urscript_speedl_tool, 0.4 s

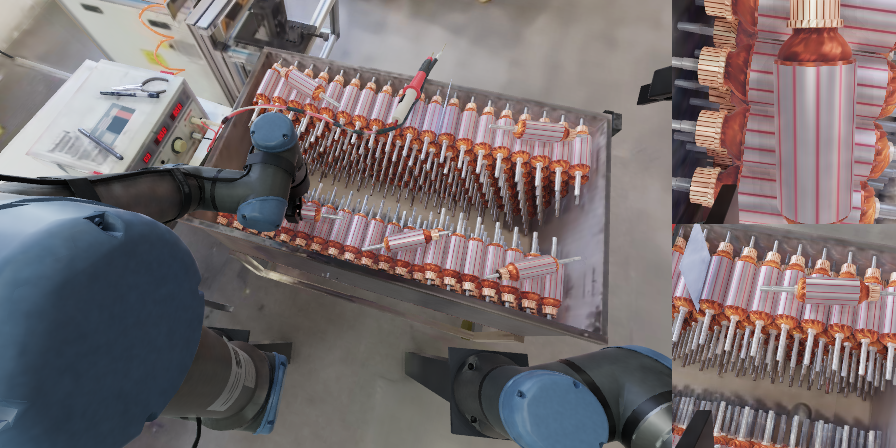R 389 309 261, 6 86 51, 99 -1 -11, 88. L -123 747 325, 0 100 0, 15 0 99, 72. Camera 793, -4 94 34, 100 4 0

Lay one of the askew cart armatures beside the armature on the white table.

speedl(in_tool([0.000, 0.000, 0.000, 0.00, 0.00, 0.00]), a=5) # right
rq_move(0) # right
speedl(in_tool([0.022, 0.006, 0.106, 0.00, 0.00, 0.00]), a=5) # left
rq_move(45) # left
